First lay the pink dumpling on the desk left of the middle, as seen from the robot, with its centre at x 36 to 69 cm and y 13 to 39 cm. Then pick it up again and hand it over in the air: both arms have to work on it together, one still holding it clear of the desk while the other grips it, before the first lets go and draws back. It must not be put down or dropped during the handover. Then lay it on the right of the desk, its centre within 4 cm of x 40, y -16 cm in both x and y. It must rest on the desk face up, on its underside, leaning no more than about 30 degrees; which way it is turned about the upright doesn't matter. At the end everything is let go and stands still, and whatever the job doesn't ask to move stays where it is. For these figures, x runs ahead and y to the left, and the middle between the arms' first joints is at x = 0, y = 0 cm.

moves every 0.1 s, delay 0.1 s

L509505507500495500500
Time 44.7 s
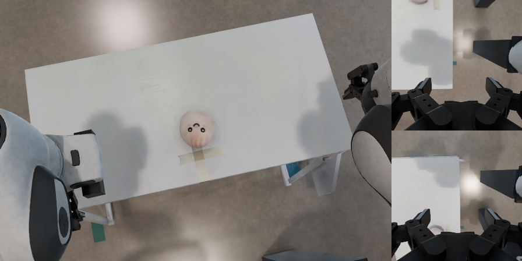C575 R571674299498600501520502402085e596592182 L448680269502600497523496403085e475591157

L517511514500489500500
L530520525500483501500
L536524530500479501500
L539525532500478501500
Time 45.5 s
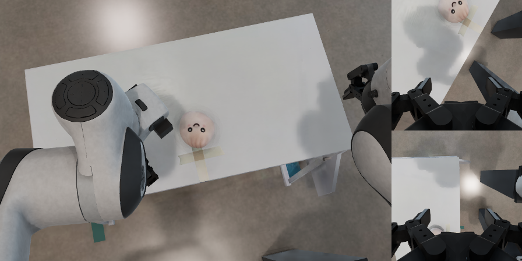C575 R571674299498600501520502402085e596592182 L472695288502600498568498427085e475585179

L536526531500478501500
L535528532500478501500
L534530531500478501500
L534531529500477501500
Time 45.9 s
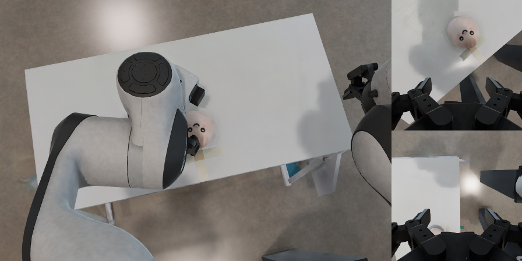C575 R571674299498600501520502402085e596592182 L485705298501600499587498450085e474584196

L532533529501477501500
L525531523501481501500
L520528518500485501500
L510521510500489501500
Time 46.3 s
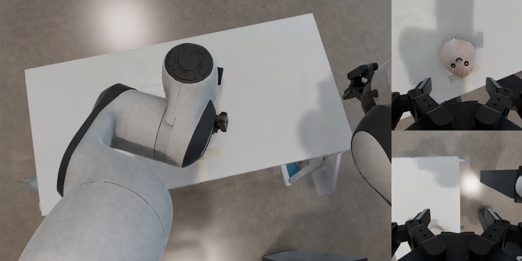C575 R571674299498600501520502402085e596592182 L500719310501600500598499483085e470588217

L505517507501492501500
L501509502501496500500
L500503501
hold
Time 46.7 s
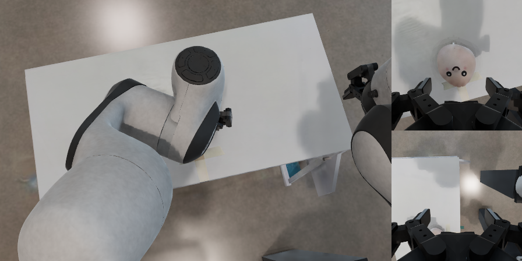C575 R571674299498600501520502402085e596592182 L502725312500600500600500492085e469591224

hold
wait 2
L499509503
L499518507
L499528509499500500500
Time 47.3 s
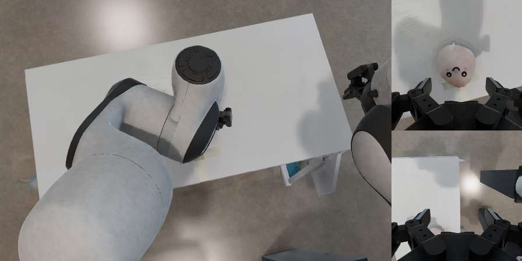C575 R571674299498600501520502402085e596592182 L501726312500600500600500492085e469592226

L500527508
L500521506
L500515504
L500511503
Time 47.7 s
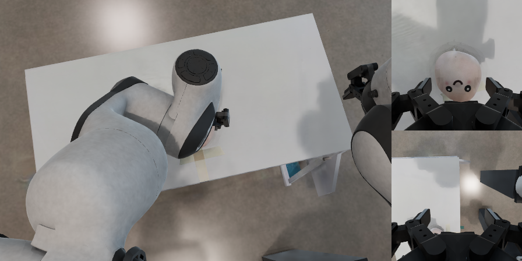C575 R571674299498600501520502402085e596592182 L501736315500600499600500492085e467596234

L500510502
L500508502
L500509501
L501509502
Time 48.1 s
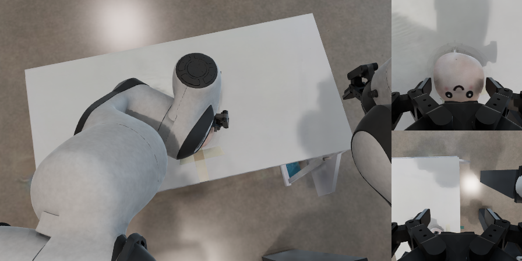C575 R571674299498600501520502402085e596592182 L501740315500600499600500492085e467598237

L500509502
L501508502
L500505501
L500502501500500501460
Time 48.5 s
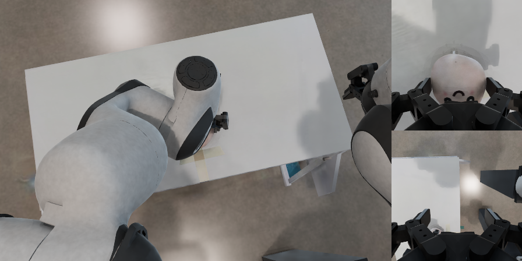C575 R571674299498600501520502402085e596592182 L501742315500600499600500492085e467599239

L500500501500500501460
L500500501500500501460
L500501500500500500460
L500501500500500500460
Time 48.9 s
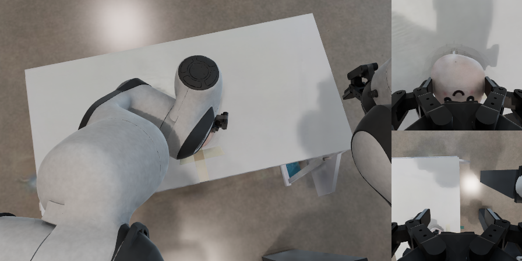C575 R571674299498600501520502402085e596592182 L501743315499600499600501492074e467599239

L500501500500500500460
L498492500500505500490
L497484499500509500490
L490474497500517500490
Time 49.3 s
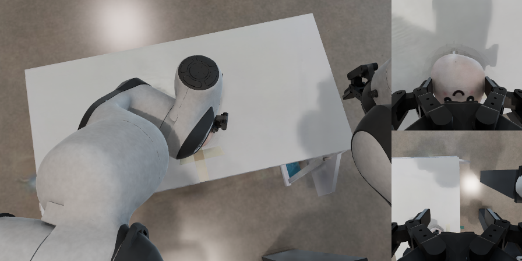C575 R571674299498600501520502402085e596592182 L501741315499600499599501487074e467599238

L485471494500524500490
L479476492500526499490
L476481492499526499490
L474486492499526499490
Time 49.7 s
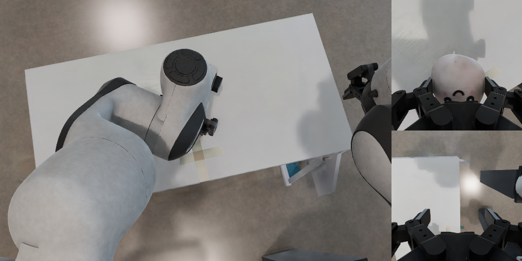C575 R571674299498600501520502402085e596592182 L494732314499600500589501454074e465593229

L473487492500526500490
L472491491500526500490
L472493490500526499490
L472496492500526499490
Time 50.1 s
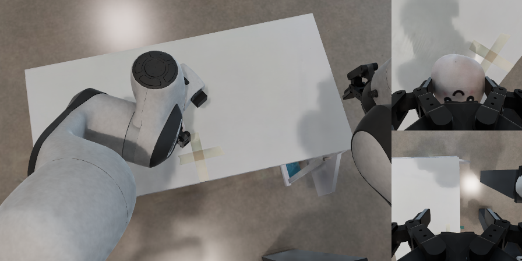C575 R571674299498600501520502402085e596592182 L483728311498600500568501427074e464590223

L471497492500527499490
L472500491500527500490
L472502492500526499490
L472505492500526499490
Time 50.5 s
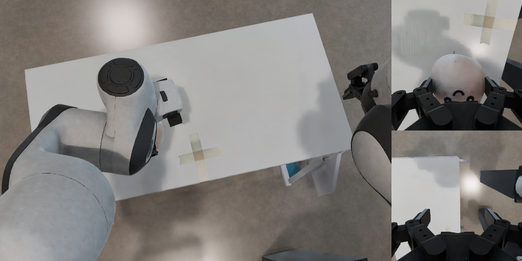C575 R571674299498600501520502402085e596592182 L469727307499600500530501405074e462589219

L472507492500526499490
L474511493500526500490
L475515494501526500490
L480519496501524500490
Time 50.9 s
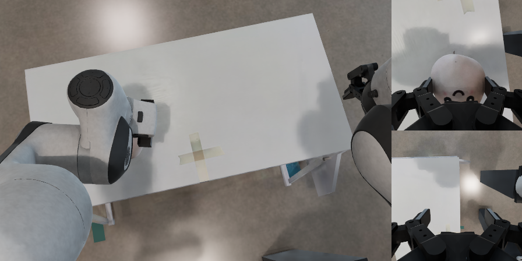C575 R571674299498600501520502402085e596592182 L458731304499600500491500400074e459589219

L484520497500522499490
L492517499500516500490
L496513501500511500490
L499510502500505500490
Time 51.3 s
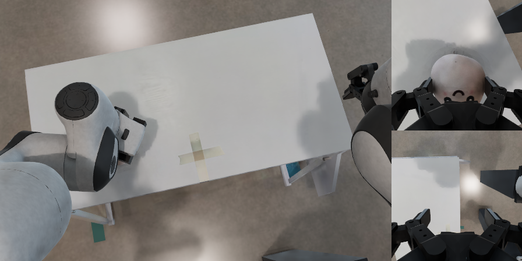C575 R571674299498600501520502402085e596592182 L452739302500600501464501407074e454592223

L500509501
L500507502
L500505501
L500501502
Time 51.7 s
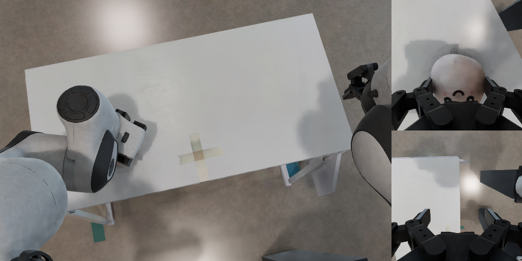C575 R571674299498600501520502402085e596592182 L452742302500600501462500408074e451593226

hold
hold
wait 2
L500500501500500500514
L500499500500500500511
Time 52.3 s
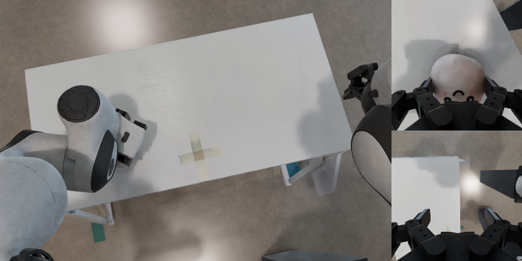C575 R571674299498600501520502402085e596592182 L452742302500600501462501408074e451593226

L500494500499497497511
L500489499497495495506
L498485499494490489500
L497484499492485484500
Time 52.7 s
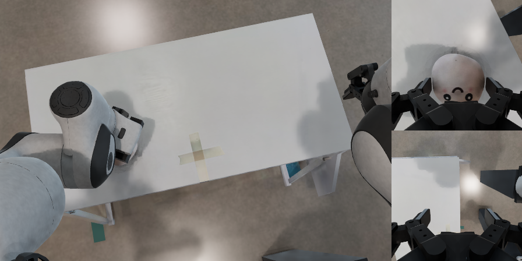C575 R571674299498600501520502402085e596592182 L452740302505600498468500405085e450593225

L494488500492484481500
L491491501492484482500
L492497501491484482500
L492499502492484482500
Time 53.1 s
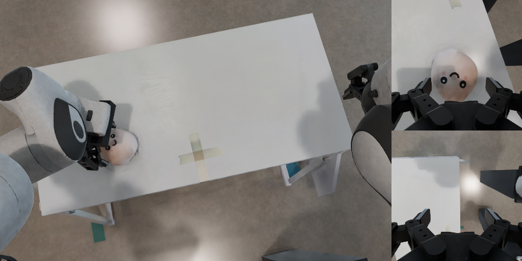C575 R571674299498600501520502402085e596592182 L449736302530595490491493401085e444594224

L490502502492484482500
L489503501492484483500
L491503502493486484500
L492503503494487486500
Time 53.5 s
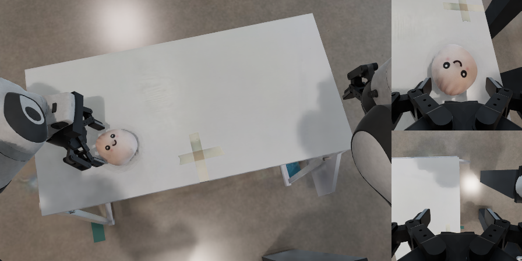C575 R571674299498600501520502402085e596592182 L445737302555583489511480403085e433600227

L495502502495490489500
L497501502497493492500
L500499502499497496500
L501498501
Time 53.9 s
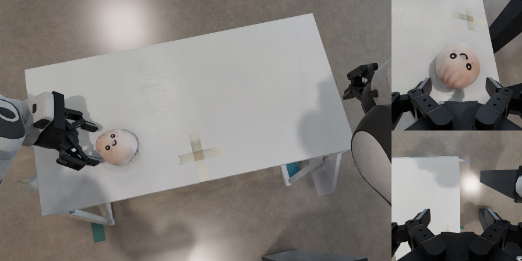C575 R571674299498600501520502402085e596592182 L443738302567574492521472406085e426605228

L501498501
L500498501
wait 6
L507506499
L512510498499499500500
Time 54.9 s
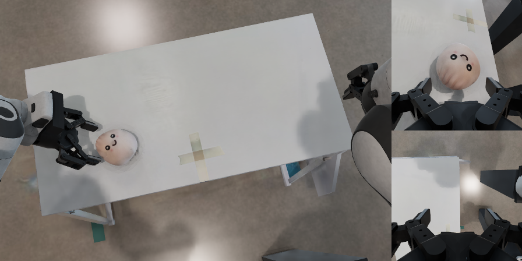C575 R571674299498600501520502402085e596592182 L443738302568573493520471406085e426606229

L513513499
L509511501
L505508501
L505507500
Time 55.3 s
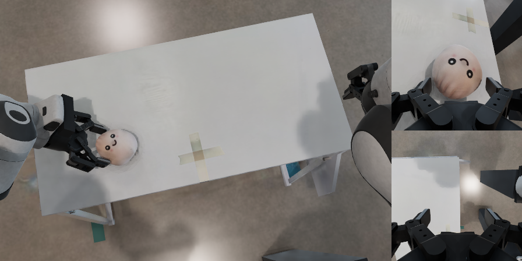C575 R571674299498600501520502402085e596592182 L447742302568573492521471407085e426607230

L505507500
L505507501
L505507501
L504505501
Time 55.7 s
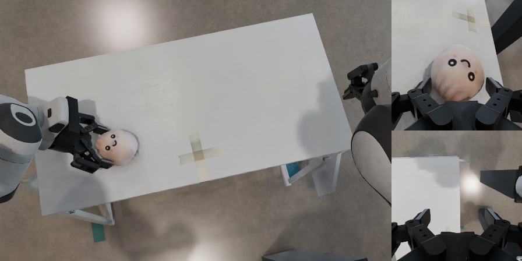C575 R571674299498600501520502402085e596592182 L449744301568573492521471407085e425607231

L501502501500500501460
L499500501500500501460
L499500501500500501460
L500501500500500500460
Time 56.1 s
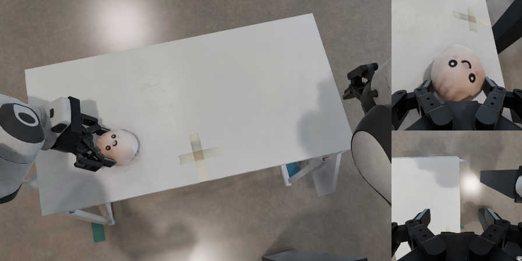C575 R571674299498600501520502402085e596592182 L450744302568573493521471407073e425608231

L500502500500500500460
L500502500500500500460
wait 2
R489505504498500503500 L501491500
R478511508496501506500 L503480501
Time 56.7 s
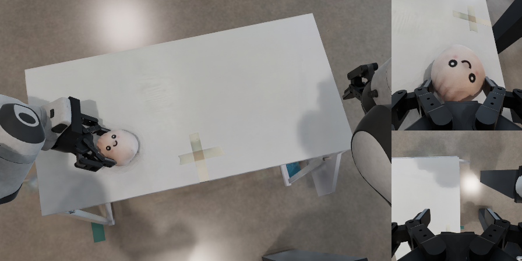C575 R570674299497600501520501402085e596592184 L450745302568573493521471407072e426607231

R462520514493501510500 L513466502
R455523518491502512500 L522460502
R451524518490501513500 L532466501
R452524518491501513500 L536473502
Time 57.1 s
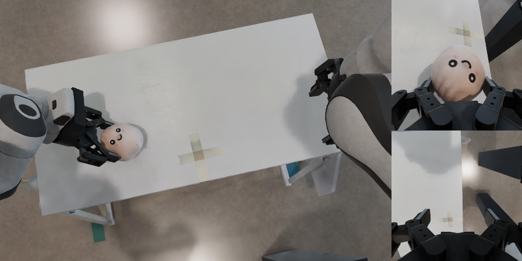C575 R555682304483598491518494402085e595587198 L456732303567574492521471407072e433601227

R453524516491501513500 L540480503
R453525515491502513500 L542483504
R452525514490502513500 L543487504
R452526514491501513500 L543489504
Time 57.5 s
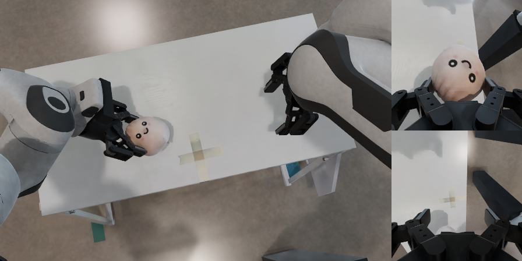C575 R536693310465591478518484403085e589584220 L473725304568573492521471407072e442595225

R452528511491501513500 L541492505
R453529510491502513500 L540493505
R461527506492501511500 L532495504
R467523503494501509500 L526496502
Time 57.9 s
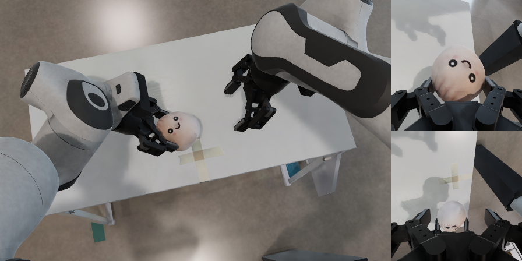C575 R517705314450580468519474405085e580587239 L490722306568573492521471407072e448594225

R478515499496501507500 L517497501
R484512496497501506500 L514498501
R494507498498500503500 L507499501
R498502500 L502499500
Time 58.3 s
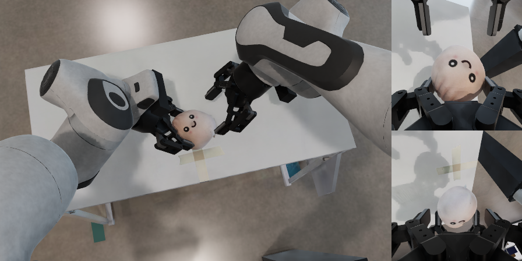C575 R508711313442573464521470407085e575590247 L497721307567573492521471407072e451593226

R500498501
hold
hold
hold
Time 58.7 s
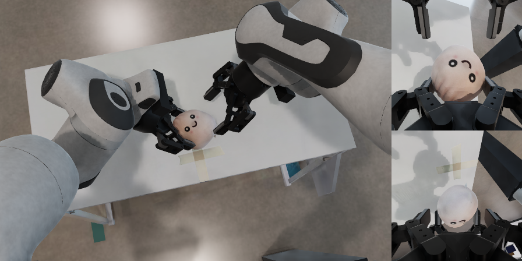C575 R508711313442573464521470407085e575591248 L497721307567574493521471407072e451593226

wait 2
R497506498
R494511496
R491516494
R490515495
R491511496
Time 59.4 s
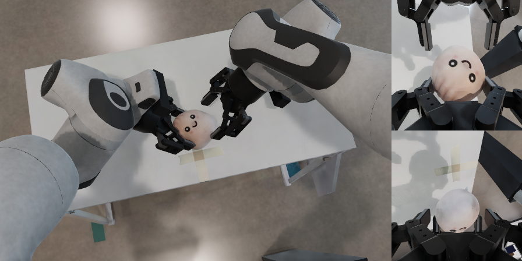C575 R506716311442573463521470407085e574592249 L497721307568573493521471407072e451593226

R493509497
R496507498
R496506498
R495505498
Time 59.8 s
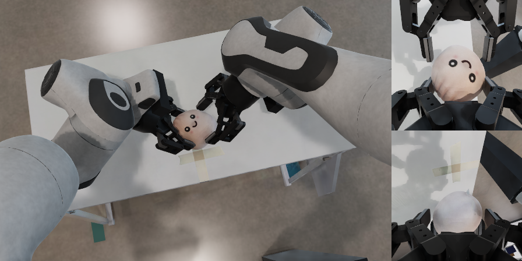C575 R504719310442573463521470407085e572592251 L497721307568573493521471407072e451593226

R494506498
R495507498
R497506499
R498502500501500500460
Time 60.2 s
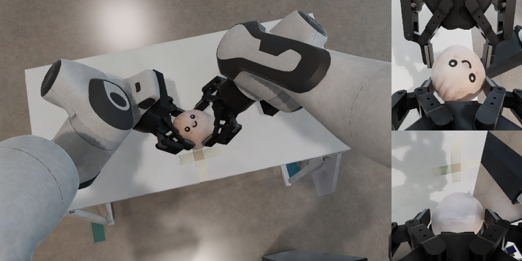C575 R502721309442573463521470407085e571593252 L497721307568573493521471407072e451593226

R499500500501500500460
R499500500501500500460
R500501500500500500460
R499501500500500500460
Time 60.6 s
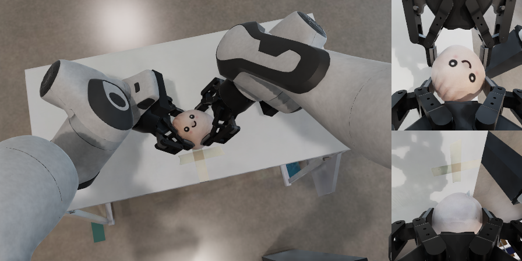C575 R502721309442573463521470407072e571593252 L497721307567573493521471407072e451593226

R499501501500500500460
R499501501500500500460
hold
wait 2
L501499500500501500514
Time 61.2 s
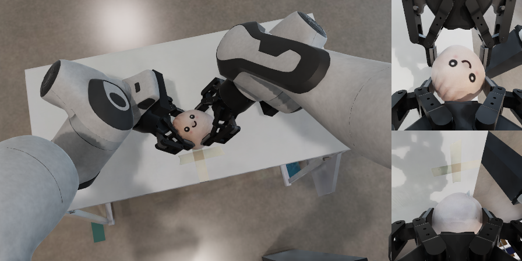C575 R502721309442573463521470407072e571593252 L497721307567574493521471407072e451593225

L500498500500501500513
L491489501500500500513
L480480502500500500507
L461468503
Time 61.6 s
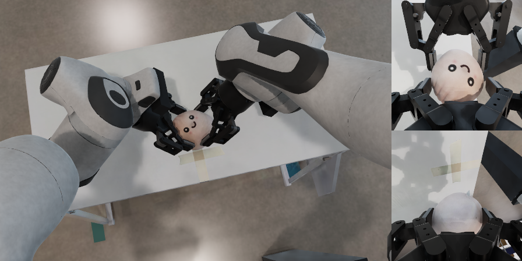C575 R502721309442573463522470407072e571593252 L497719307568573492520471407085e451593225

L451463503
R501498499 L449463502
L453467501
L466478500
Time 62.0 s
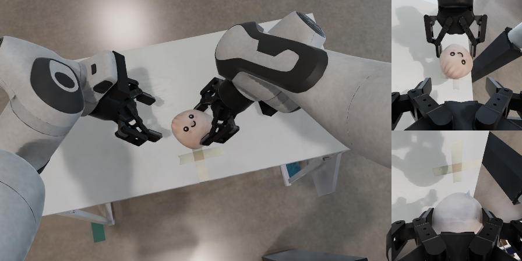C575 R502721309442573463521470407072e571593252 L479702308568573492521471407085e455589217

L474485500
L486496500
L492501500
L495503500
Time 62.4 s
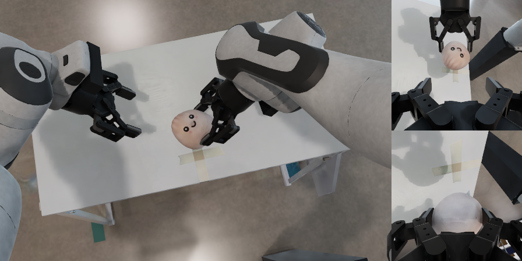C575 R502721309442573463521470407072e571593252 L471696309568573492520471407085e455588215

L495504500
L495503500
L495503500
L496503500
L498502500
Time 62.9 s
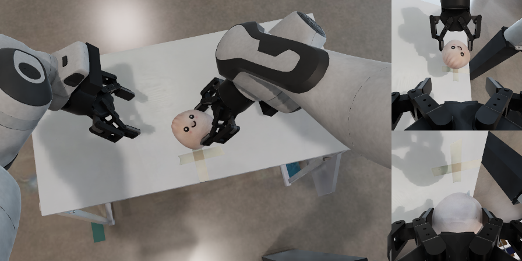C575 R502721309442573463521470407072e571593252 L471696308568573492521471407085e455588215

hold
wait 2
R512502501
R525504502
R543507503
